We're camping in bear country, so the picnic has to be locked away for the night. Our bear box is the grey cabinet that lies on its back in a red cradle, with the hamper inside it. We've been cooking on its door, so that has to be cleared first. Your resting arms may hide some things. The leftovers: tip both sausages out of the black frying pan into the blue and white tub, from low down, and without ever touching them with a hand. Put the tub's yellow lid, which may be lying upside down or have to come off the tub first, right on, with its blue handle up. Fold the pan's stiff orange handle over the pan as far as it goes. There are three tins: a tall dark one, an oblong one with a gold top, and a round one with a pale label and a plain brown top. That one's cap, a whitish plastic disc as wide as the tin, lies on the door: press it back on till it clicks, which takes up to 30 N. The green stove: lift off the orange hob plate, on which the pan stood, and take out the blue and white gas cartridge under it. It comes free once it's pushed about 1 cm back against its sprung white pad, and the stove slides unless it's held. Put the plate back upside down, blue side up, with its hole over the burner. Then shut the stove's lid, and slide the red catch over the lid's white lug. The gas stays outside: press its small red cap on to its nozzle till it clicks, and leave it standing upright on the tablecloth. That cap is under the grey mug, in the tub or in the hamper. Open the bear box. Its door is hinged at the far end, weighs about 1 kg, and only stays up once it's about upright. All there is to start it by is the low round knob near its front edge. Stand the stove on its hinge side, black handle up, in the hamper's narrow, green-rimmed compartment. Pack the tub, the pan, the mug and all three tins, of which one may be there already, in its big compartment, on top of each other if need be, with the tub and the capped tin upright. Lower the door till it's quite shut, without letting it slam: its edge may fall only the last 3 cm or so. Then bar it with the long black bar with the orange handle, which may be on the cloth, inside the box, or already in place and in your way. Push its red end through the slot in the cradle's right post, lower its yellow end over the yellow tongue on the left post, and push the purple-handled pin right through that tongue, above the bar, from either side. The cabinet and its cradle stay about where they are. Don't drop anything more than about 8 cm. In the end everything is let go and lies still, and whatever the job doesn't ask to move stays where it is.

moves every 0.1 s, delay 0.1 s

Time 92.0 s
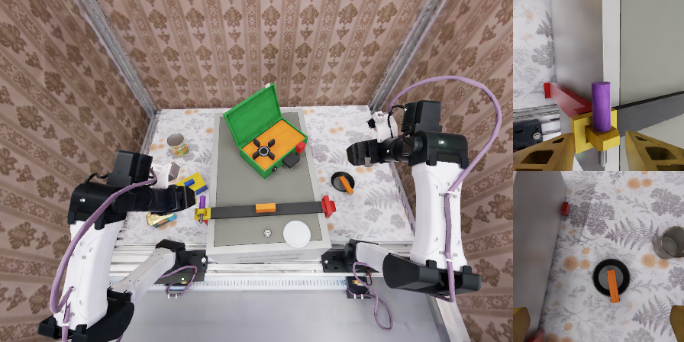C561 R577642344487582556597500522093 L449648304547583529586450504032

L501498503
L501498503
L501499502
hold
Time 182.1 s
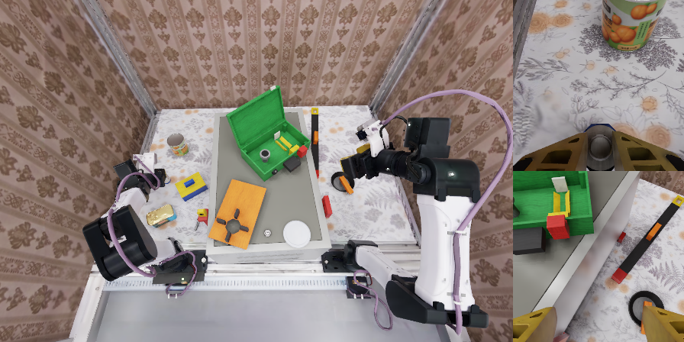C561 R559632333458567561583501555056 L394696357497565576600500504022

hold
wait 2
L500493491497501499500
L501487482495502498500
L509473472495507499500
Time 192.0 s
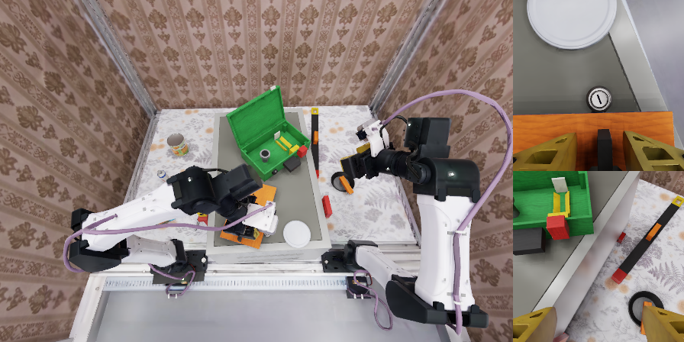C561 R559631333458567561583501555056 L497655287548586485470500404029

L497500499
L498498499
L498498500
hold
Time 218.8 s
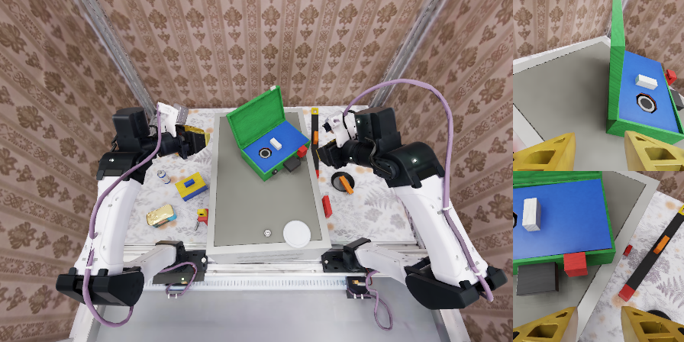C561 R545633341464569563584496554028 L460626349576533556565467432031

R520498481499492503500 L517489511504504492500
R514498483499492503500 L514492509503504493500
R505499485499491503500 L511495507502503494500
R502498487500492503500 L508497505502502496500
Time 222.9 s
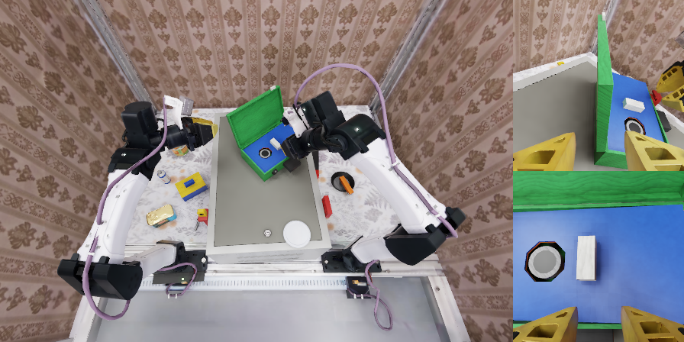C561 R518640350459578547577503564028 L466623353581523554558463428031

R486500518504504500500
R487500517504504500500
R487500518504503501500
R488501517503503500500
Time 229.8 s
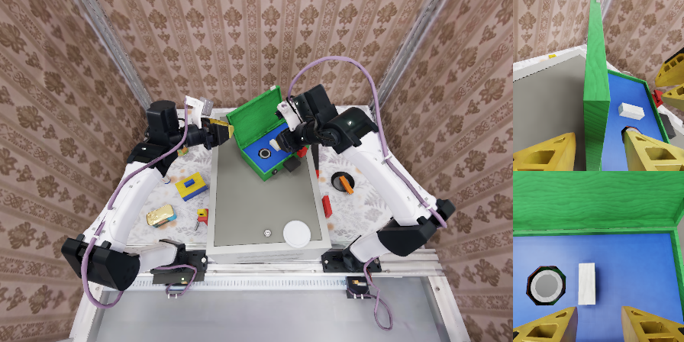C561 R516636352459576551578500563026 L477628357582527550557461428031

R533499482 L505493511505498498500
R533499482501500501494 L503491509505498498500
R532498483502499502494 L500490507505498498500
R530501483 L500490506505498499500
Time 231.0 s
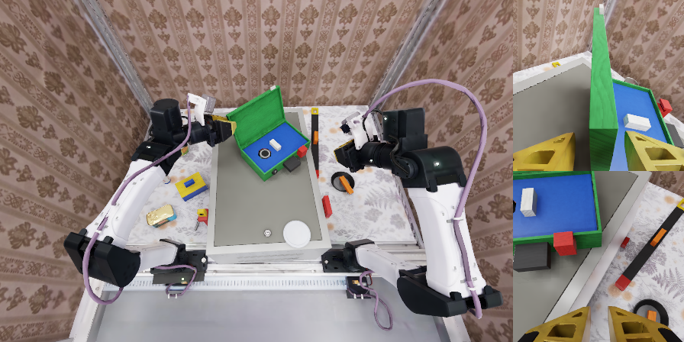C561 R553631337460569560583499556010 L478627359582524552558463427031

R505503493499496502490 L500498500
R504503494499497502490 L500497499
R504502495499499502500 L500498499
R503502495
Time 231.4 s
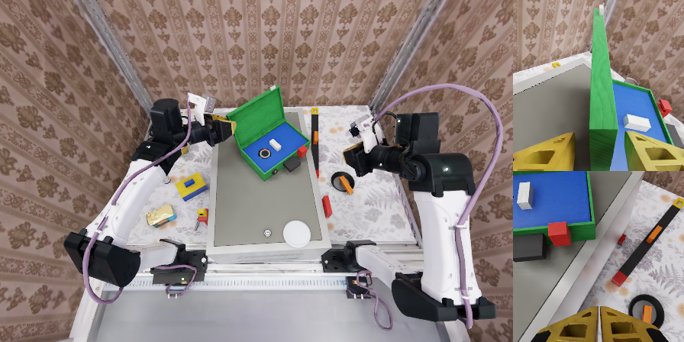C561 R557631335460568561583499555000 L478627360582524552558463427031

R503502495500499502500
R504503496
R504502496500500501500
R501501498
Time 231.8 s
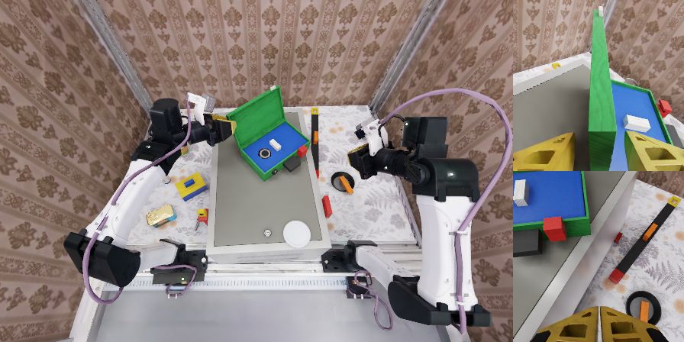C561 R559631334461567563584499554000 L478627360582524552558463427031

R498502499
R497503500498498502500
R497503501498498502500
R497503501498498502500
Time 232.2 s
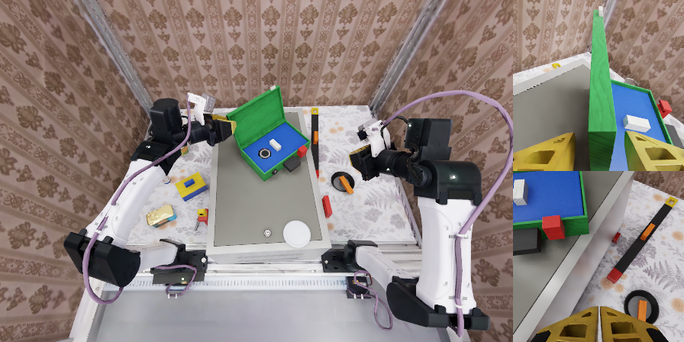C561 R560631333461567563585498553000 L478627360582524552558463427031

R497503501
R497503501
R498503502
R499503502
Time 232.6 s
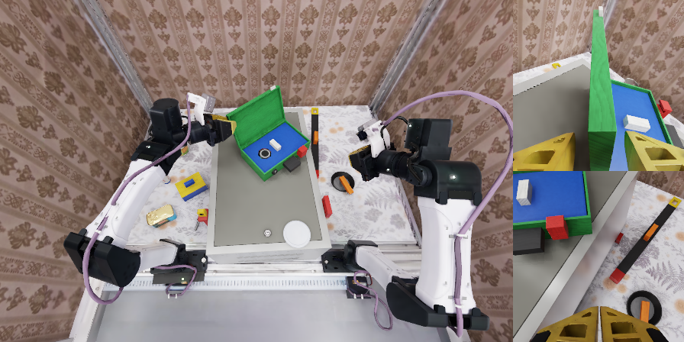C561 R559631333460567563584500554000 L478627360582524552558463427031

R500502502
hold
hold
hold
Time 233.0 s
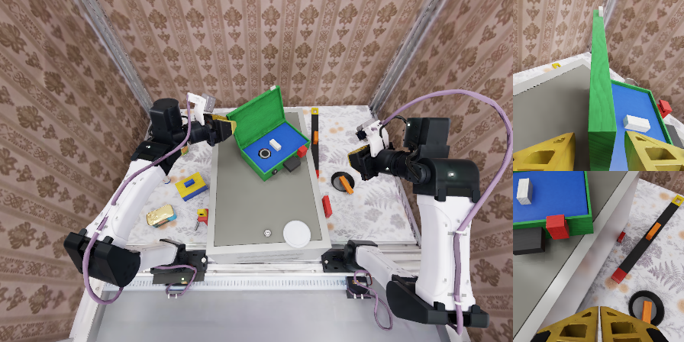C561 R559632333459567561584501555000 L478627360582524552558463427031

hold
L500500500500500500468
L500500500500500500468
L500500500500500500488
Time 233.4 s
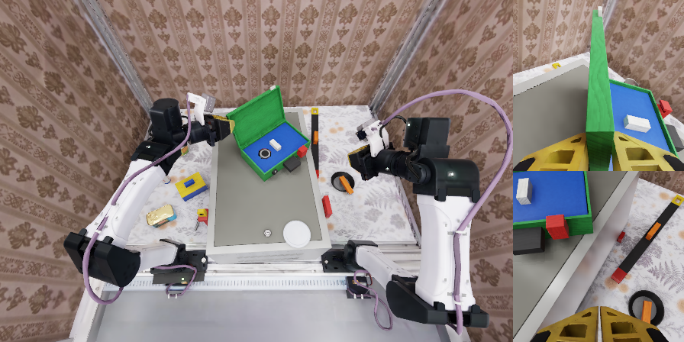C561 R559632333459567561584501555000 L478627360581524553558463427013

L500499499500500499487
L501499499500500500487
L503498496505500504490
L505496493509499507490
L508495489515498512490
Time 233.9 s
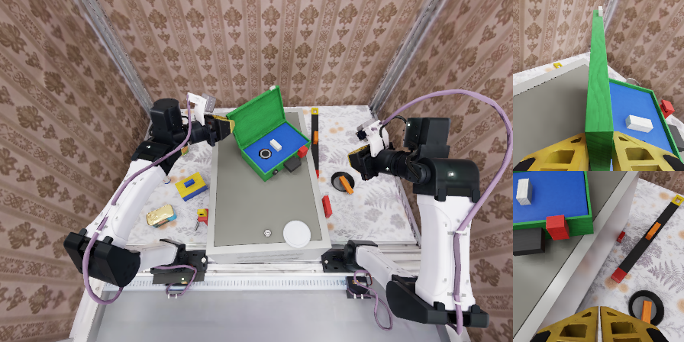C561 R559632333459567561584501555000 L479627360581524553559464427013

L508493486519498515490
L508494484521498517490
L506494484522498517490
L506496484523498518490
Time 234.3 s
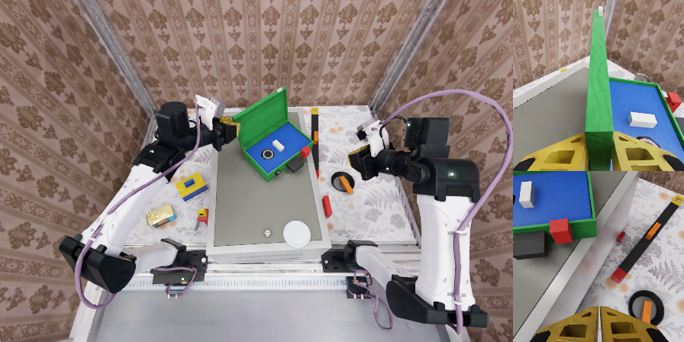C561 R559632333459567561584501555000 L483626356578526557562483423013

L505498484523497518490
L505500485523497518490
L504503486523497518490
L504504487524497518490
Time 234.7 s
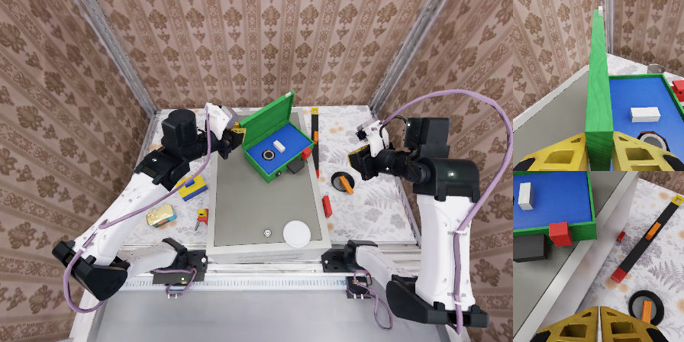C561 R559632333459567561584501555000 L487624350574526562562508422013

L504505488524497518490
L505505489525497517490
L505506490525497517490
L505508490525497517490
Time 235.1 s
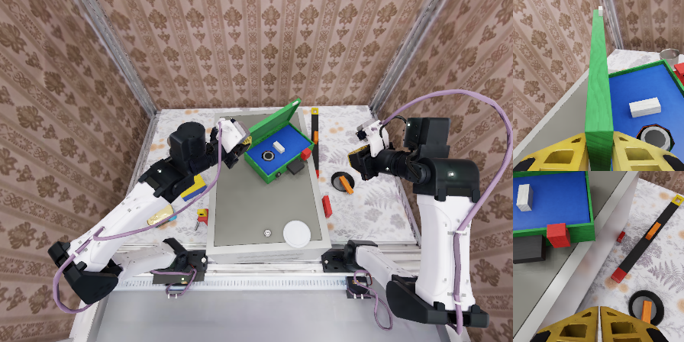C561 R559632333459567561584501555000 L491626345570525567559533426013

L505508491524497517490
L504509492524497517490
L504510493524496516490
L503512493524496516490
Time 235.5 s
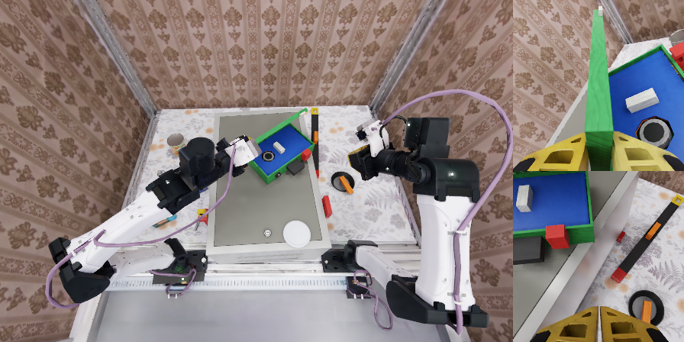C561 R559632333459567561584501555000 L494629340567522571550557435013

L503513494524496516490
L502514495523496515490
L502514496523496515490
L501515497523495515490
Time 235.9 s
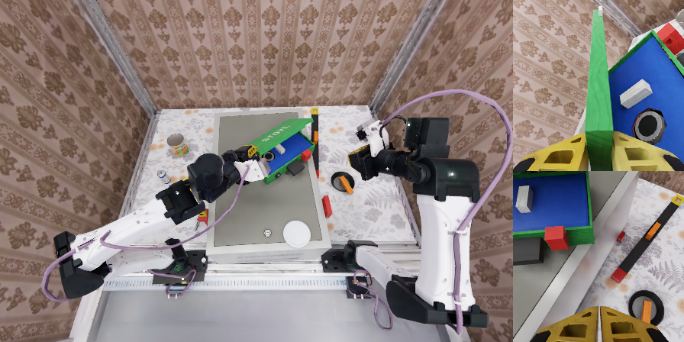C561 R559632333459567561584501555000 L497633336565517574538577449013

L501516497523496515490
L500517498522496514490
L500517499521496514490
L499515500517496512490
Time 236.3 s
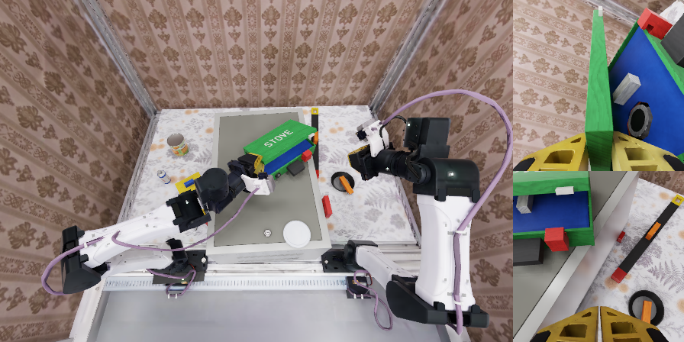C561 R559632333459567561584501555000 L500638334564511576524591467013

L498514501514496511490
L497510503510496507490
L497508504507496505490
L497506504505496504514
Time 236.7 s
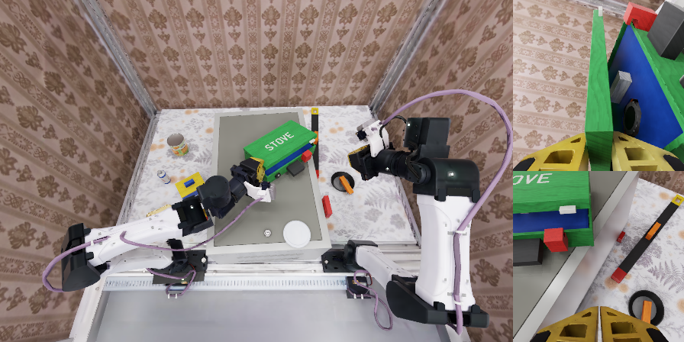C561 R559632333459567561584501555000 L500640333563508577517596477013

L496505504504496503506
L496505504504496502500
L497506504502496502500
L497507503501497502500
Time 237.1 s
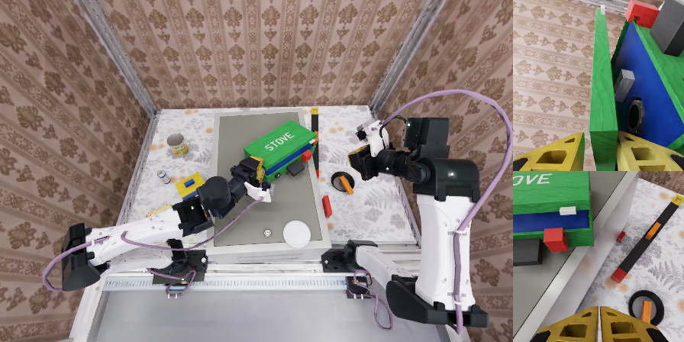C561 R559632333459567561584501555000 L500640333562506578516597480019

L499506502
L499506501
L498504498
L496502495499499501500
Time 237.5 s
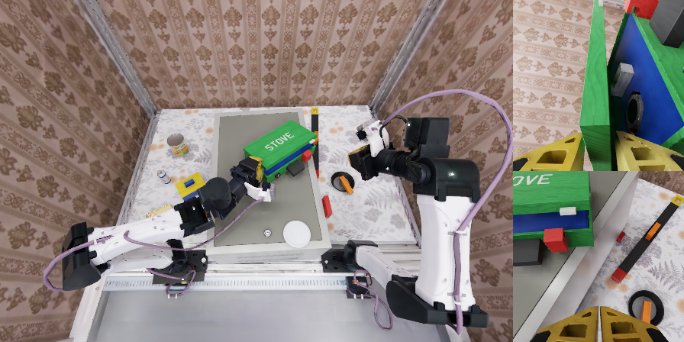C561 R559632333459567562584501555000 L499641334560506580515597482019

L493501490
L490499486
L488499488
L487498490
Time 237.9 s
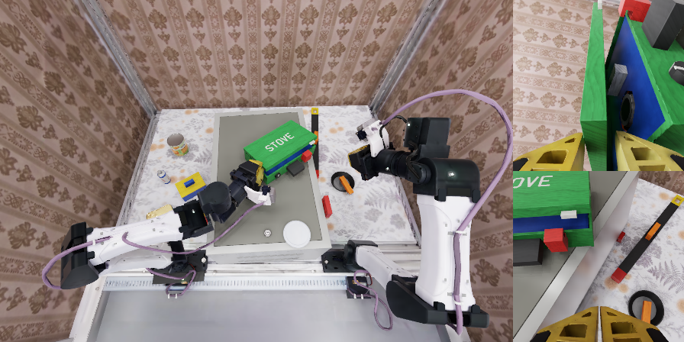C561 R559632333459567562584501555000 L499641331560505580515597482019

L488502492
L489504491498500503500
L489505491498501503500
L490505491498501503500
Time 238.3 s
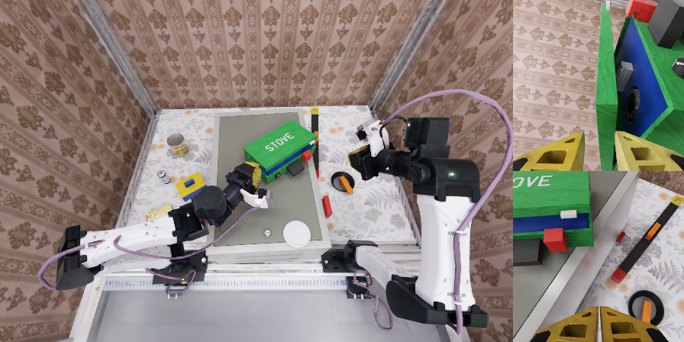C561 R559632333459567562584501555000 L496640328560503580517597483019

L490506491498501503500
L492506492498501503500
L493507495498500503500
L495506497498500503500
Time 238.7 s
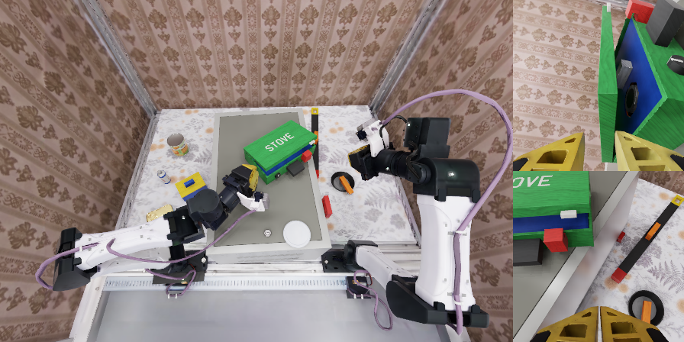C561 R559632333459567562584501555000 L495639326560503580517597483019

L496507498498500503500
L496506498498500503500
L496506498498501503500
L496505498498501503500
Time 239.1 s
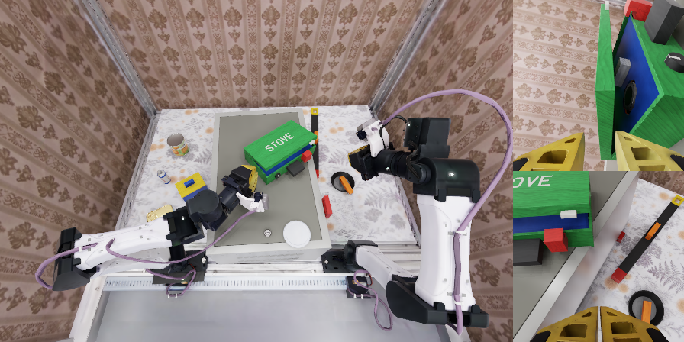C561 R559632333459567562584501555000 L494640326560504580517597483019

L498503499
L500503499
hold
hold
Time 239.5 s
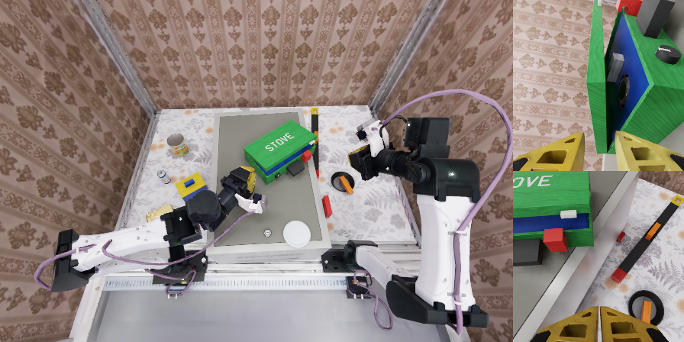C561 R559632333459567562584501555000 L493641326560507580514597482019

L501498500
L501497500
L501497500
L501497500
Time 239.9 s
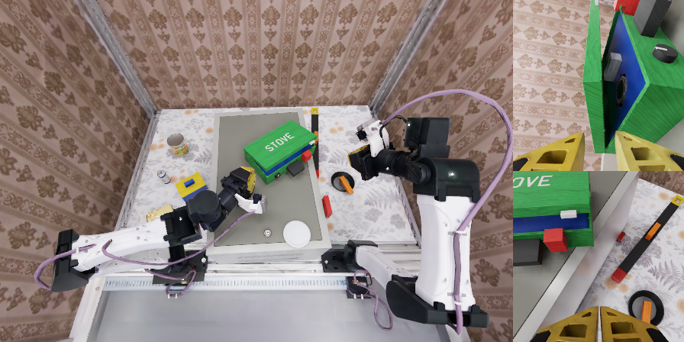C561 R559632333459567562584501555000 L493642326560507580513597481019

L501497500
L501497500
L501497500
L501487499496501503490
L501477499492502507490
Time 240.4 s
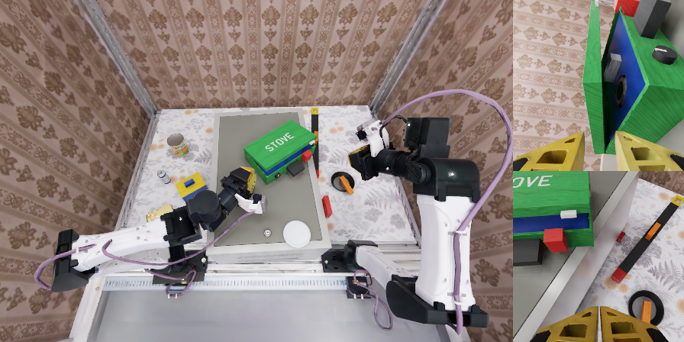C561 R559632333459567562584501555000 L493642325560508580513597481017

L507468509491502506486
L513473519492502505491
L521498530493500507500
L526512534494500508500
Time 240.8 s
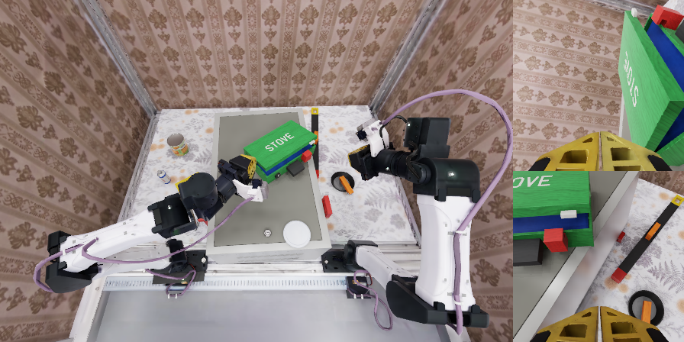C561 R559632333459567562584501555000 L495627329561510579515596476000

L526515531496501507500
L520510526498501503500
L516505520
L512501514
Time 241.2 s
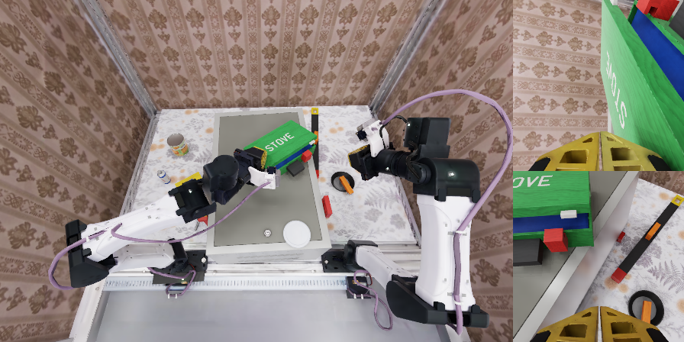C561 R559632333459567562584501555000 L502634338559521578506595470000

L509501510503500497500
L506502507503500497500
L504502506503499497500
L503510506
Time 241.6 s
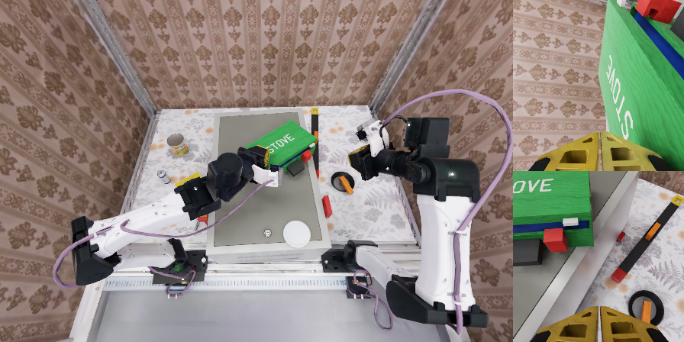C561 R559632333459567562584501555000 L504635340560520578507595470000

L503513505
L503515505
L503513505
L502513505
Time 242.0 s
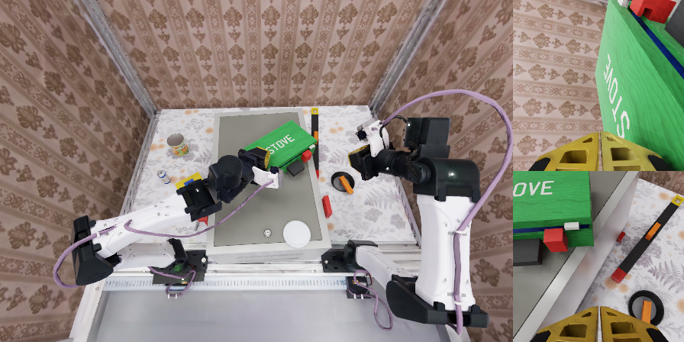C561 R559632333459567562584501555000 L504638340560520578508595470000

L502514505501499501500
L502513505
L502510505
L502509505
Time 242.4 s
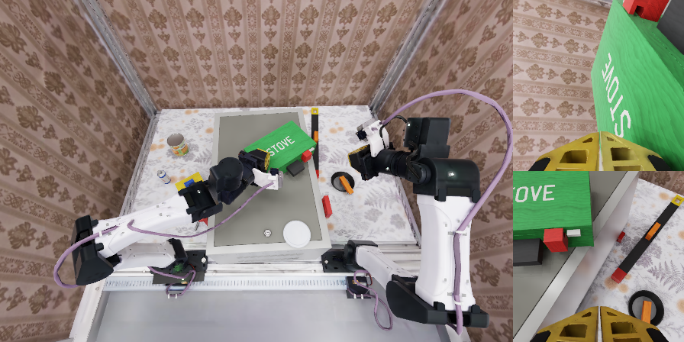C561 R559632333459567562584501555000 L504639340560520578508595470000

L502509505
L502509505
L502509505
L501509505
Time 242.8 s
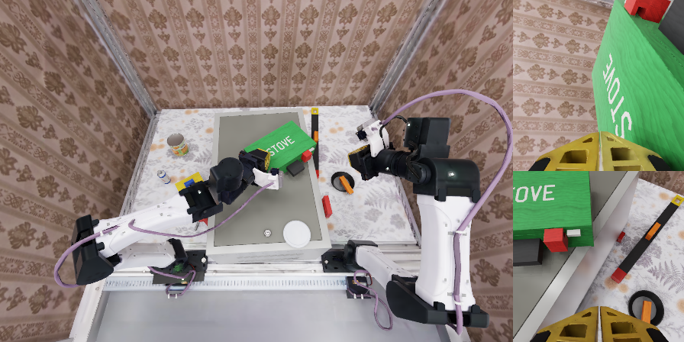C561 R559632333459567562584501555000 L505639340560518578509595471000

L500509504500499503500
L499509503499499504500
L499510501499499504500
L499509501498499504500
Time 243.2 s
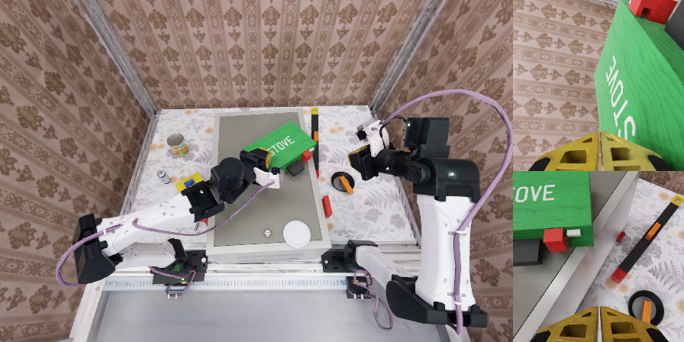C561 R559632333459567562584501555000 L505639341560517578510596472000

L498509501498500504500
L499509500498500503500
L499509500498500503500
L499509501498499503500
L499509501498500503500
L499509500498500503500
L499508500498500503500
L499508501498499503500
L499508501498500503500
L499507500
L499507500
L499507500
L499507500
L499507500
L499507500
L499507500
L499507500
L499506500
L499506500
R491503500502509500500 L499493500497499503500
R482507500504517501500 L498479500494498503500
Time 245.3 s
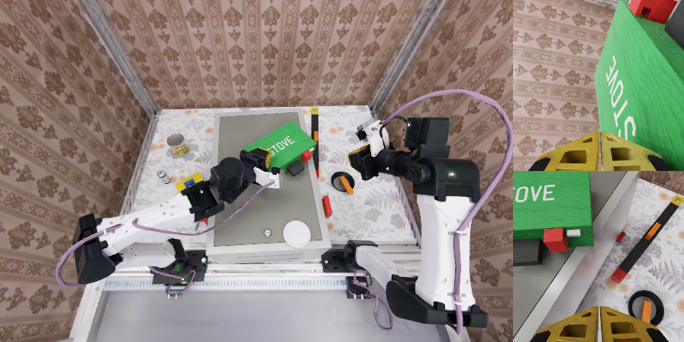C561 R559632333460568562584501554000 L505639341560517578509596472000

R472510501507521503500 L490474499491496500514
R475508507509527505500 L481469497490494493508
R479505516511530506500 L476464495491492487500
R478505520511529507500 L470467493490491484500
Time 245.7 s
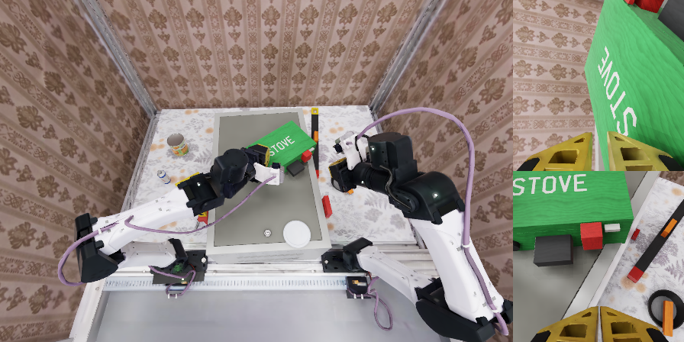C561 R546637328462568563585499552000 L503639342556530577503592462008

R477505520511527508500 L466465492489490481500
R480503519510523508500 L468465492491490481505
R479503517509519507500 L467460491491489477510
R477504514508516505500 L467455491491488474509
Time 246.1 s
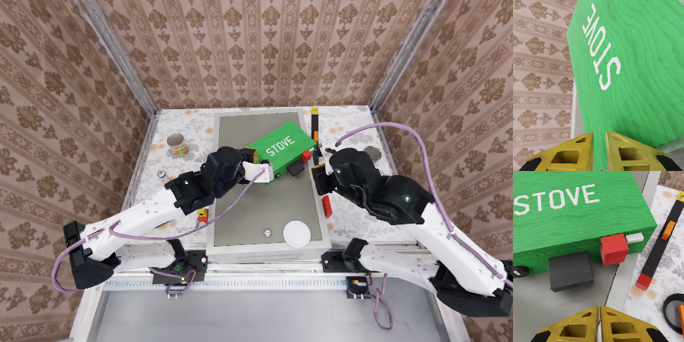C561 R536641329470563572592499539000 L494643341549541577510585448010

R484502511507512504500 L463454491490487472510
R494499510506510504500 L463449490490487470507
R503497509506509504500 L465445489491488468509
R503498507505507503500 L468446488491489468506
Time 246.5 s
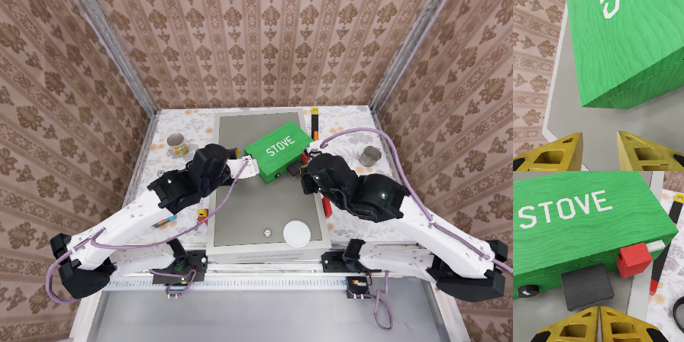C561 R531642331474561575594499534000 L480644340539552576527573437023

R502499506504506503500 L469449487492490469509
R502499506504505502500 L471452486492491470506
R501499504503504502500 L472454486492491470509
R501498502502503502500 L474453486492492470507
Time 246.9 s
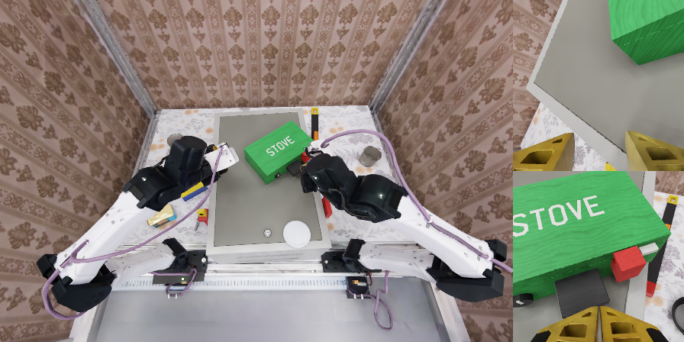C561 R531642332477559577596499529000 L466643339533561572549554432034

R500498501 L475454486493492471510
L477454486494493472507
L479456485495494474509
L482457485497496475506
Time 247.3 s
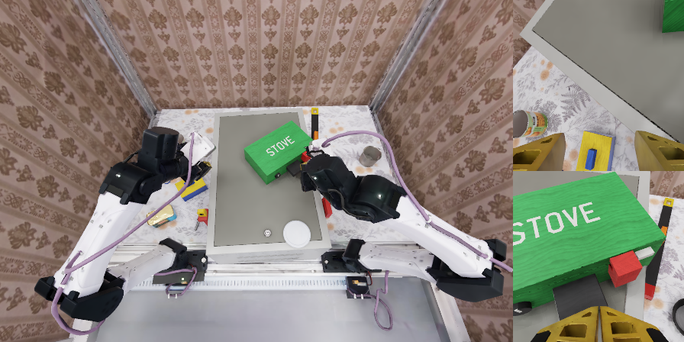C561 R531642333478557579596500527000 L453642337531569565569530434046

L494459488501500480500
L499463491503501483506
L502464494505501485506
L498464496507499487500
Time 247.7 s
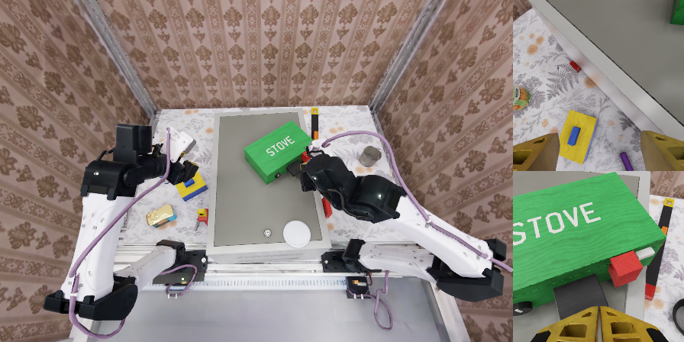C561 R531642333478557579596500527000 L445640334535573558579511439054

L498462498509499489500
L503462499511502491500
L505463501512502492505
L504465502513502494505
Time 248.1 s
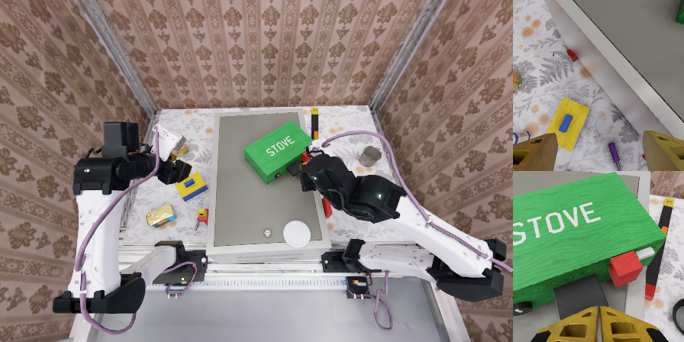C561 R531642333478557579596500527000 L440640332536575555583500445056

L503465502514501494500
L501464503514500495500
L501464504515500495500
L504463505516502496500
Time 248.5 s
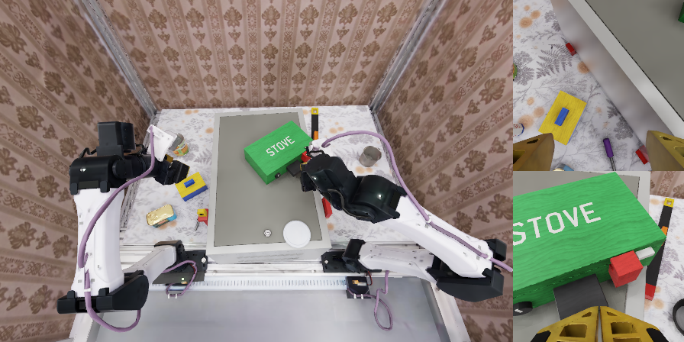C561 R531642333478557579596500527000 L438640331537576554586495449059

L506464505516503497500
L508464505517505498500
L508464506517505498500
L508465506517504499500
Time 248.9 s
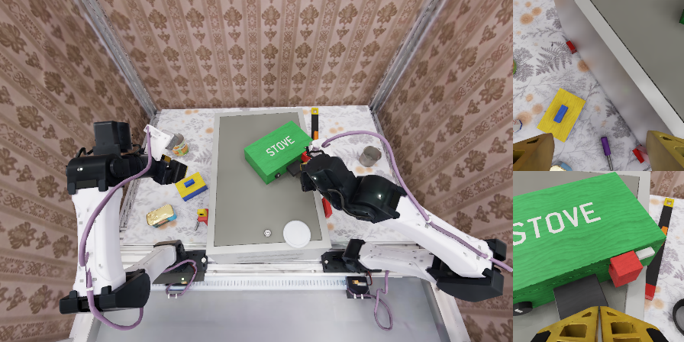C561 R531642333478557579596500527000 L437640331537576553587493450059

L508465507518505499500
L508469506516504499500
L506476506514503500500
L503481507512502501500
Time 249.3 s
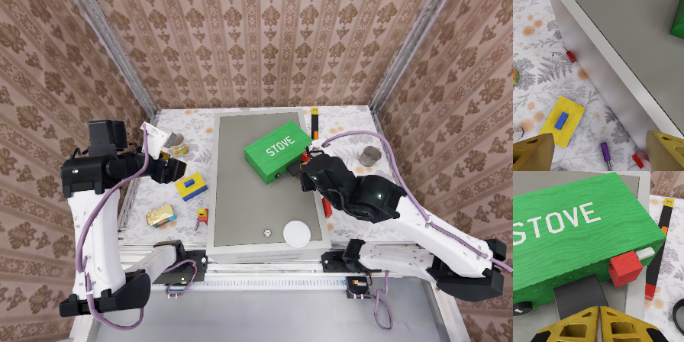C561 R531642333478557579596500527000 L438635331539572557586494449059

L502487507509501501500
L500492507505501501500
L500496505
L500499503
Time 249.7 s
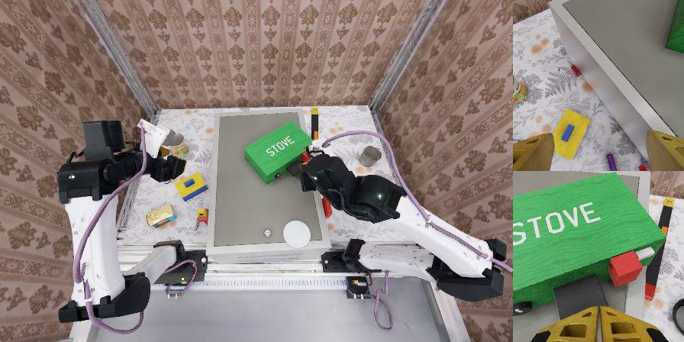C561 R531642333478557579596500527000 L439631332540567563585499447059

L500502502
L499503501
L499504501
L499504501
